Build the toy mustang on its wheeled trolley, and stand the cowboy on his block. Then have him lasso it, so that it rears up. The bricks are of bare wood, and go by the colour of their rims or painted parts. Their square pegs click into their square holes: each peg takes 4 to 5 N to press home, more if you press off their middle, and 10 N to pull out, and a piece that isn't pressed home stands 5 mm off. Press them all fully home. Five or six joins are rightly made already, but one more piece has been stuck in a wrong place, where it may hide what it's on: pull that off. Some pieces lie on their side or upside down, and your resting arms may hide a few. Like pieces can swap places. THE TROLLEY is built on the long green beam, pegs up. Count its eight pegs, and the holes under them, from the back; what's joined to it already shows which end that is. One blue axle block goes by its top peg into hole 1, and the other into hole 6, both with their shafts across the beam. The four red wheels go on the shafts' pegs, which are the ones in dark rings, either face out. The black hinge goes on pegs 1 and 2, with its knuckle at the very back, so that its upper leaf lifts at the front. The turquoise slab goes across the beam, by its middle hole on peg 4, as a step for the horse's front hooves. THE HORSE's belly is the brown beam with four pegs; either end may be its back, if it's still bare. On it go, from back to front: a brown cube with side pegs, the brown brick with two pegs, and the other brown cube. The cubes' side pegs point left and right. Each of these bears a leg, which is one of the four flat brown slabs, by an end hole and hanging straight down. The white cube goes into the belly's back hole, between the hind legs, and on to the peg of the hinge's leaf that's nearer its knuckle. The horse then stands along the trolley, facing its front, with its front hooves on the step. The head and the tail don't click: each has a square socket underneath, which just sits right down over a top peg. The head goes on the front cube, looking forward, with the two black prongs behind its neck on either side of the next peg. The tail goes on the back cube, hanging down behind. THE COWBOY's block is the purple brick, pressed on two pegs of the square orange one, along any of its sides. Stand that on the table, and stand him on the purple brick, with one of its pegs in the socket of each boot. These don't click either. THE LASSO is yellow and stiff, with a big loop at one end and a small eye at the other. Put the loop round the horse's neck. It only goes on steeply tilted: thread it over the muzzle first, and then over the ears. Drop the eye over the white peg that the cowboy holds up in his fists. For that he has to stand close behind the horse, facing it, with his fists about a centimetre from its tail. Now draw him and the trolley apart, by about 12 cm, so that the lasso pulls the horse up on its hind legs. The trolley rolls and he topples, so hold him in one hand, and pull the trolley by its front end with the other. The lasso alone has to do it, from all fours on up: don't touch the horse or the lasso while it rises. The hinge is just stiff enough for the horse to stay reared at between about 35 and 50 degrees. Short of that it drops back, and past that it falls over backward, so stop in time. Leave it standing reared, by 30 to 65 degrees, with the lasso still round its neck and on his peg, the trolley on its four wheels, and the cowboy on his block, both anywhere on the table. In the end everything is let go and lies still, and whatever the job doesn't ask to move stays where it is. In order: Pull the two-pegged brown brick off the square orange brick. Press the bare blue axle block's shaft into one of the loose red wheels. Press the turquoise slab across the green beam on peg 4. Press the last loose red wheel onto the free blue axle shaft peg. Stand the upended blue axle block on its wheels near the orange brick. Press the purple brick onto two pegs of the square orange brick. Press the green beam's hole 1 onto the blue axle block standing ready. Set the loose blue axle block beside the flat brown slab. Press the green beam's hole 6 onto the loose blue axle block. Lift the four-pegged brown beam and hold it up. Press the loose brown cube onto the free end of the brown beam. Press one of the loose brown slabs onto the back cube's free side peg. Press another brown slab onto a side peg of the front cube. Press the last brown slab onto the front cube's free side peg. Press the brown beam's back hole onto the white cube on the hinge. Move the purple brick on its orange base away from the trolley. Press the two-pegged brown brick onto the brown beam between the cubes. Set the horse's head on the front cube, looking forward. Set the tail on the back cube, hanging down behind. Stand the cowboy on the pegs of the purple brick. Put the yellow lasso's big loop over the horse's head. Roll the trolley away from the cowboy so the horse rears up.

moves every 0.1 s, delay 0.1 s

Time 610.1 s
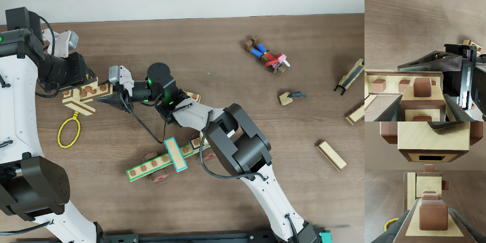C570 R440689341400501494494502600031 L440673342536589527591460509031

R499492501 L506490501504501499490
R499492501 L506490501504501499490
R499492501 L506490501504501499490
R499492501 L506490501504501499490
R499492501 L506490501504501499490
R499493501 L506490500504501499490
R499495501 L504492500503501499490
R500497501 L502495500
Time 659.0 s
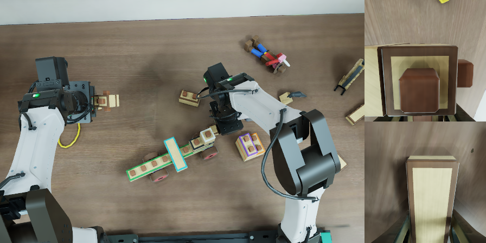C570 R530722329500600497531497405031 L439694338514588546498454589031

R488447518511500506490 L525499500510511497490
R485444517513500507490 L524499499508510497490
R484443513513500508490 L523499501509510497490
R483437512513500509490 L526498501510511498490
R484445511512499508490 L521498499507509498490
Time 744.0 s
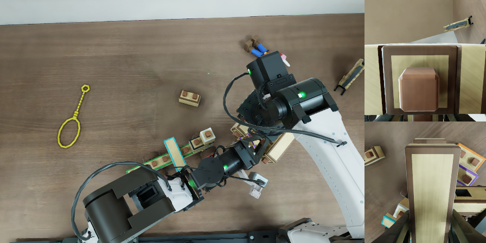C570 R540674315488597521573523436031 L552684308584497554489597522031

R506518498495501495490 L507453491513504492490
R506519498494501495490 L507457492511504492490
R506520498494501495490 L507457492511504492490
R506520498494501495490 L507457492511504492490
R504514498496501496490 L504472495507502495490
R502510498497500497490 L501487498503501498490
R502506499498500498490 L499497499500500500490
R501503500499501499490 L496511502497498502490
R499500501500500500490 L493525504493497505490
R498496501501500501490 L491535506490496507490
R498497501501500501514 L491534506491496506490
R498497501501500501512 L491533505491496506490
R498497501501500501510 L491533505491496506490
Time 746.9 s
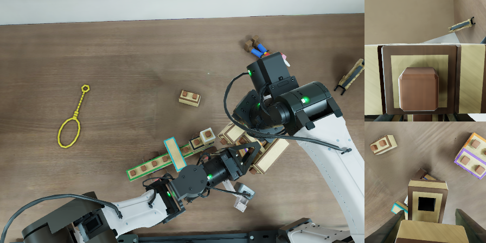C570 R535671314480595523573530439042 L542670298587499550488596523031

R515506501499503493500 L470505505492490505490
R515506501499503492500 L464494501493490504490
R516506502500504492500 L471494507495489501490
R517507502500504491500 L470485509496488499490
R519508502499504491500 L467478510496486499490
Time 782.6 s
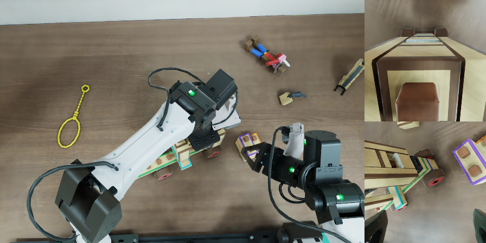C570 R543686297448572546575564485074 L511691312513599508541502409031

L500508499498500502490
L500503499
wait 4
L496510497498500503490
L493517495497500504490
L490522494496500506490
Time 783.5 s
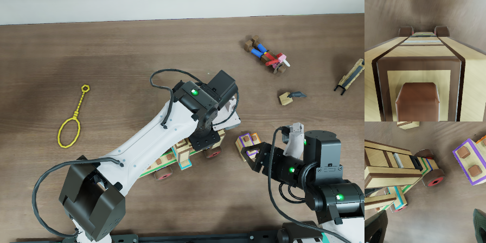C570 R543686297448572546575564485074 L511694312512599506541501409031

L488524492495500507490
L488522492495500507490
L486525491494500508490
L485527490493500509490
L484530490493500510490
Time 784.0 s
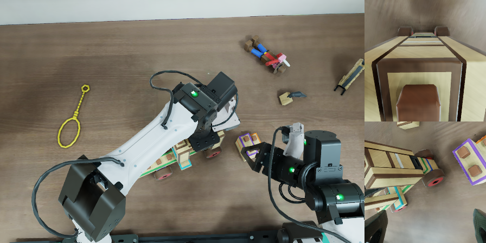C570 R543686297448572546575564485074 L511694311512599507541501409031

L483532489492500511490
L482534488492500512490
L481537488491500512490
L482536489492500512490
L482535489492500512490
L482535488492500512490
L482535489492500512490
L482535489492500512490
L482535489492500512490
L482535489492500512490
L482535489492500512490
L488523493495500508490
L493510496498500503490
L498499498500500500490
L503488501502500496490
R501502503499495493479 L503488501502500496514
R502504506499490487479 L502489501502500497512
R505505509500486482490 L502489501502500497510
R505502511502484480500 L502489501502500497500
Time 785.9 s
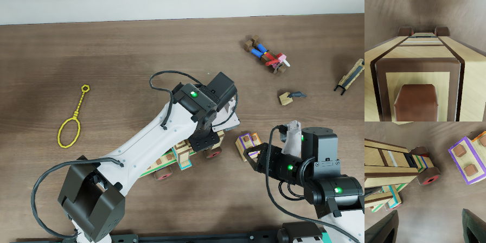C570 R544688297451576541579559486054 L511694311512599507541501409042

R506501512503483479500 L500475503503501496500
R506501512503482478500 L499461505504502495500
R507502512503482477500 L501448509507503493500
R508502512504482477500 L502442512508504491500
R508502512503482478500 L497461522507510492500
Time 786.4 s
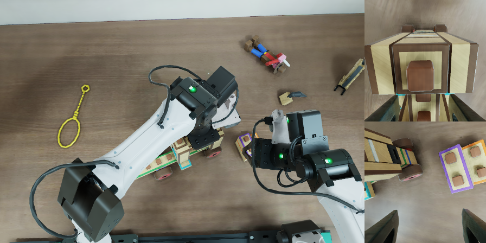C570 R545691301463588530593538503054 L510687312512599507540501408042

R508501512503483479500 L494480533506517492500
R507500511503487483500 L494492528504517494500
R507500510503487483500 L495503528502521495511
R507500510502485482500 L496507530501524495511
R506499509502488485500 L499502524501521494506
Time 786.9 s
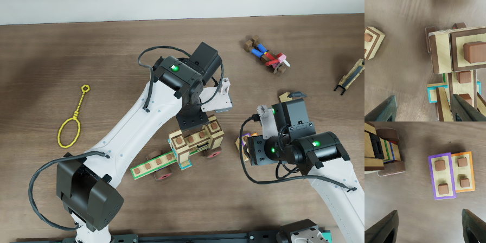C570 R547693304479595524596516523054 L505684324517598507524503403052

R504512512502489486500 L496503526501521494500
R503525515502490487500 L496503527501523494500
R502525513501492489500 L498502523501520494500
R504520501498495491500 L496508525500521494500
R504511497498497494500 L496509528500523493500
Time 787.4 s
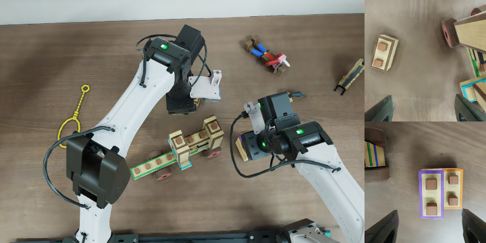C570 R547699309488596524594503533054 L500690334519598501503501400052

R503507498499498496500 L497507525501521493500
R502507498499498497500 L500513525501518494500
R501507498499498497500 L505516524501516494500
R502507497498498497500 L508520526500514494500
R502507497498498497500 L506516520500511495500
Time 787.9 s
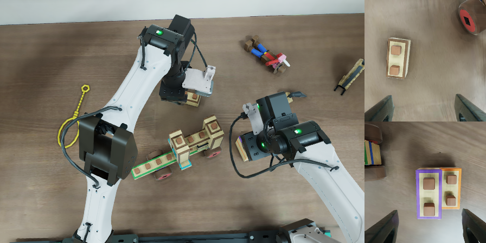C570 R547699309489596525594502533054 L499698344521598496485500401052

R501507497498498497500 L506513517501508495500
R501506497498499497500 L507508514502507494500
R502506497498499497500 L508506513502506494500
R502506497499499498500 L507506511501505495500
R501506497 L506505510501504495500
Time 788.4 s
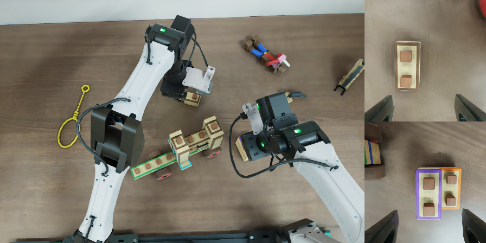C570 R547699309489596524594502534054 L500706349522597493476499403052

R501506497498499498500 L505503509501503495500
R501506497498499498500 L505501508501502495500
R501506497 L505501509501502495500
R501506497 L505501508500502495500
R501506497 L505502508500502495500
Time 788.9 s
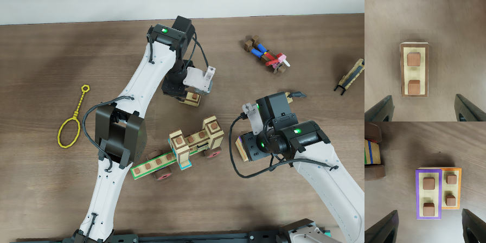C570 R547699309489596524594502534054 L500710352522597493474499403053

R501506497 L504499505500502495500
R501506497 L504496504501502495500
R501505497 L504494503501501495500
R501504498 L504494502501501495500
R501502499 L504494501500501496500
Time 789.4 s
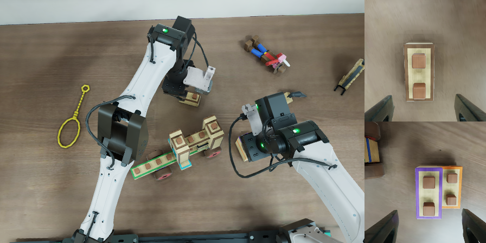C570 R547700309490597523594502534054 L501712353522597493473499404053

R501502499 L503494501500501496500
R501502499 L503493502500501496500
R501501499 L504494502501501496500
R501501499 L504494503501501495500
R501501499 L503495501500501496500
R501501499 L503495501500501496500
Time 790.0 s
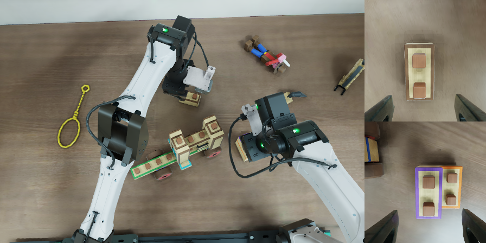C570 R547700309490597523594501534054 L501711353522597493473499404053

R501502499 L503495501500501496500
R501502499 L503495501500501496500
L503495502500501496500
L503495502501501496500
L503497502501500497500
L502498499
L501498499
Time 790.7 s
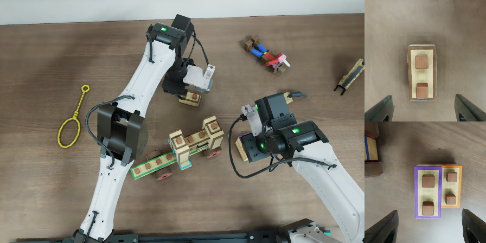C570 R548700308491597523594501534054 L501710354525597493472500404053

L501499499
L501499499
L501498499
L501498499
hold
L501498499
L501498499
R498508502 L502505499
R497516504 L504512499
R497522504 L505518497
R498520503 L506516496
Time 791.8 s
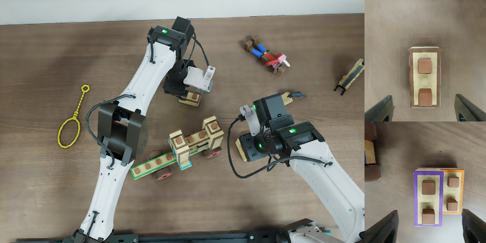C570 R547704310490597523594501535054 L502714354525596493472501404053

R498516503 L506513495
R498512503 L507509495
R499507502 L506502495
R499506501 L507499496
R499506502 L508499496
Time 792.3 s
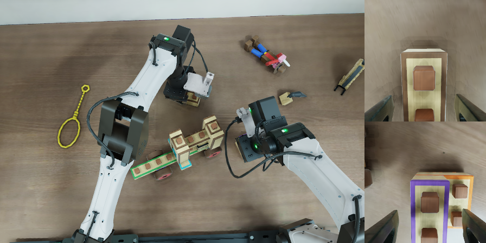C570 R547710311491597522594501535054 L502722354525597492472500404053

R499507502 L509500496
R499507502 L509501495
R499507502 L509501495
R499506502 L508501495
R499504501 L507499495
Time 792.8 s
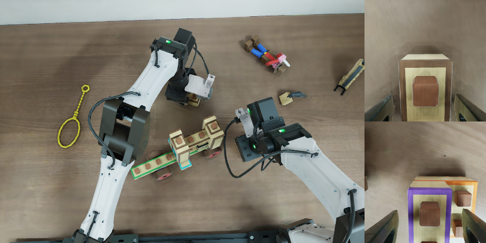C570 R546713311491597523594501535054 L503725354525597493472500404053

L506497496
L506495496
L507495496
L506495496
L506495496
L506495496
L506495496
L506495496
L506494496
L506495496
L505495497
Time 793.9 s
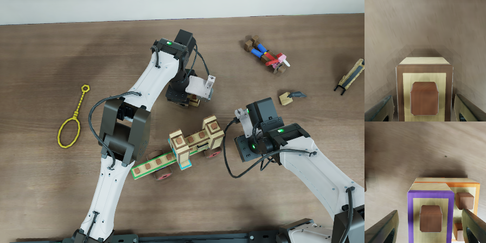C570 R546714312491597523594501535054 L503725354525596493473500404053

L504495497
L504495498
L504495498
L504495498
L504495498
L504495498
L503495498
L500495499
